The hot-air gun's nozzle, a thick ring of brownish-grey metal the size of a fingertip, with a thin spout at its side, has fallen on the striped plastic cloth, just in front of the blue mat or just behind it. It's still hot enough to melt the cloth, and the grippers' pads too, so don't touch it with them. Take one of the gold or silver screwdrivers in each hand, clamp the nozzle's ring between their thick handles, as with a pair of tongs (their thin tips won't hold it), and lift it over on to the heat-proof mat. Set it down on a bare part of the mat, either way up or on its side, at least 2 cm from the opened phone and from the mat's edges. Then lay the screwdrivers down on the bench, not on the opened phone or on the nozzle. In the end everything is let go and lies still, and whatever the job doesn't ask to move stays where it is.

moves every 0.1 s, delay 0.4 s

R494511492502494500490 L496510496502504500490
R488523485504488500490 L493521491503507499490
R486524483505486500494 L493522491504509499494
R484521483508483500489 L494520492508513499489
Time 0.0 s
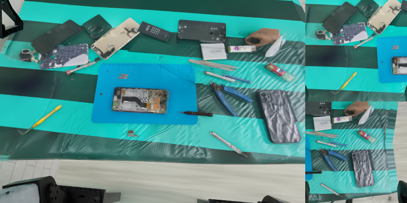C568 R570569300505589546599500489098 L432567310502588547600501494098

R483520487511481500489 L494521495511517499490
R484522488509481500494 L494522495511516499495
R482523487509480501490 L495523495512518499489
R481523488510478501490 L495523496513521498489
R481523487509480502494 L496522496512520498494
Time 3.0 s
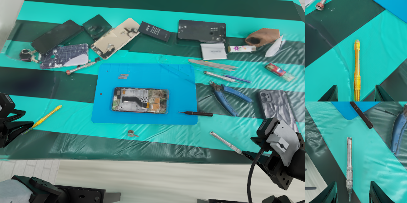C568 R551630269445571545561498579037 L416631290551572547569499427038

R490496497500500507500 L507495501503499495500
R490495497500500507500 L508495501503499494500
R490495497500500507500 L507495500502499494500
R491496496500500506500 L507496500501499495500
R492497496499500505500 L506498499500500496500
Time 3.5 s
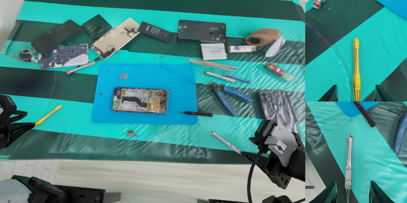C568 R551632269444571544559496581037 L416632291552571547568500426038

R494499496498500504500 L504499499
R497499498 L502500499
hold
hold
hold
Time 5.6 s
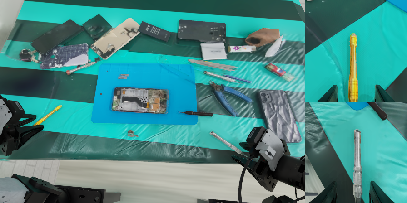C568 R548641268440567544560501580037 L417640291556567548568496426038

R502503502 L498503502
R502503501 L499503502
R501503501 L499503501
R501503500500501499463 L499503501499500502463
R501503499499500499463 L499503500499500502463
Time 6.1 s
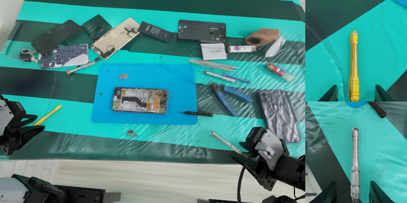C568 R548641269440566545561500580037 L417641291556567549568497427038

R502503499499500498485 L500503498498500501486
R503503499499500497492 L500503497498501501493
R503503499499500497492 L500503497498501501493
R503502499500499497492 L500502497498501501493
R503502499 L500502497
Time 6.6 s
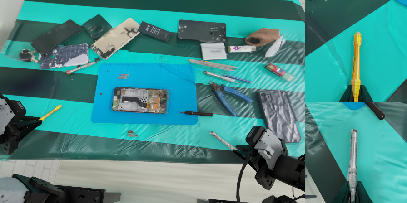C568 R548641269440565546561501579009 L417641292555566550568498427008

R503502499 L500502497
R503502499 L500502497
R502502500 L500502498
R502502500 L500502498
R502502500 L500502498
R502502499 L500502497
R502502499 L500502497
R501490499500499498492 L500490497498503501493
R500479499499497497492 L501478497497504502493
R491467499499492494492 L511466498493511503493
R478457499499488494492 L519455501492516503493
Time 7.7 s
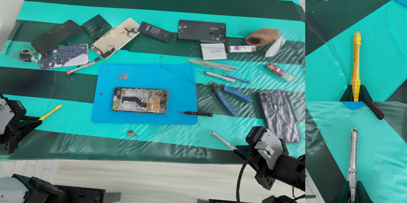C568 R548641269440565546561500579009 L417641292555566550568498427008

R461459496498487497492 L530457504492518502493
R453466493496489499492 L538464501490516500493
R459477492494495502492 L535474498491511498493
R461482494494497501492 L534478499491510499493
R461483498495497500492 L534479503492510501493
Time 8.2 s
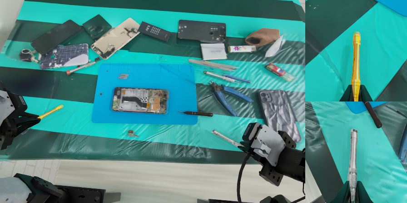C568 R546632270448575542546483587009 L421633293556575535555497417008

R464483502498497500492 L530480505494508501493
R464482507501498499492 L532480505495509502493
R462481510503498497492 L533481505494509503493
R464481510504497498492 L530483506495508502493
R462481513505497498492 L532483505495509503493
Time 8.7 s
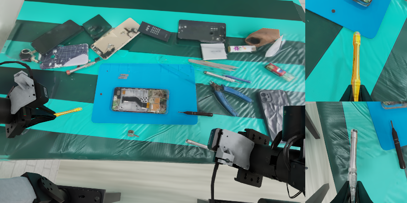C568 R529628266448581528524483595009 L436629292558581511535487407008

R460484514505497497492 L533484504495509503493
R461484512505495499492 L531485504496508503493
R457485514507494500492 L533487502496509503493
R457487516507494500492 L533490500495508503493
R457487513507492501492 L531491500495508503493
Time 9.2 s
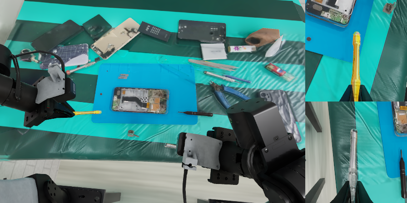C568 R518626266455586525511477597009 L449627292552585494520481404008

R461490513506494503492 L528495500496505502493
R467493512504497505492 L522498499496502501493
R469494510503497506492 L520500500498501500493
R471494509502498506492 L518500502499501499493
R474491507501498507492 L514500503
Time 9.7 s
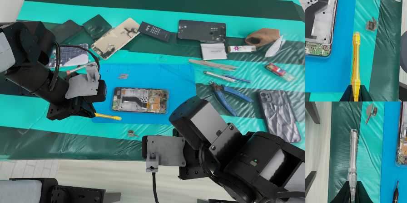C568 R506628269462589525497471596009 L461627290543588481505476403008

R477492505501499508492 L511501502500499497493
R480493504500499508492 L509502502500498496493
R481496502499499508492 L509504501500498496493
R483500500498499507492 L509504502500498496493
R484502499498498506492 L509504502500499496493
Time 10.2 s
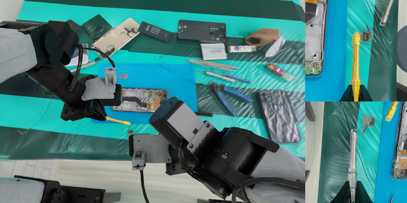C568 R501630272464589528494468595009 L466628289539589477502475403008

R486502498497498506492 L509502503500499496493
R487501496497498505492 L508500503501499495493
R488499496497498505492 L507497503501499495493
R489498495497498505492 L506496503500499495493
R490498495496499505492 L506494503500499495493
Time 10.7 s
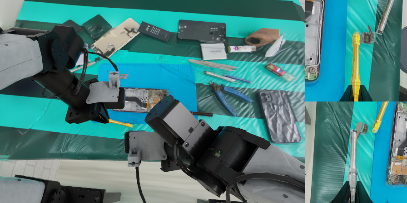C568 R499631274462588530495466594009 L467632289538589477503474404008

R490498495496499505492 L506494503500499495493
R491498495496498505492 L506494503500499495493
R492498496497498504492 L506494503500499496493
R494498497498499503492 L505495503501500497493
R497498499 L504496503
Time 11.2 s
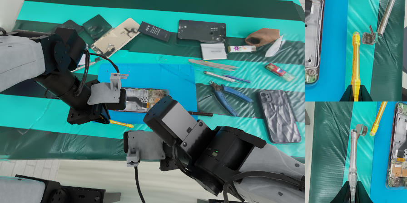C568 R498631274461587529495466594009 L468633289538589477503474403008

R499499500 L502498501
hold
hold
hold
R500501501 L499504500500500499493
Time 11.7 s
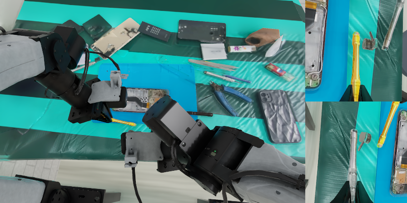C568 R496631272458587526495469595009 L469631289542588478502474403008

R499503500500501501492 L498508500501501498493
R499503500 L498508500
R500507500 L498511498
R502510500 L498513496
R503511500 L498512494
R503508501 L498509494
R502505502 L498507495
